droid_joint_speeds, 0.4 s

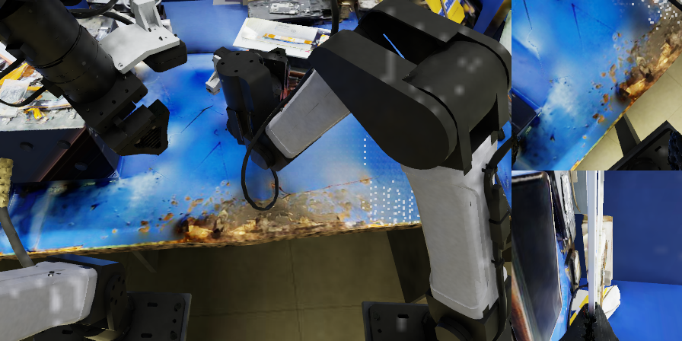R joints 46 123 57 56 59 -81, 436 4 106, 96 -25 -9, 9 -1 100, 4. L joints -8 67 72 -84 10 36, 195 179 199, 16 -19 -97, -71 -71 2, 94. Camera -78 14 539, 53 4 -85, 5 -100 -2

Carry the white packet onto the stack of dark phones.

[-0.03, 0.06, -0.04, 0.10, -0.03, -0.01, 1.00, 0.00, 0.00, 0.00, 0.00, 0.00, 0.00, 0.00]
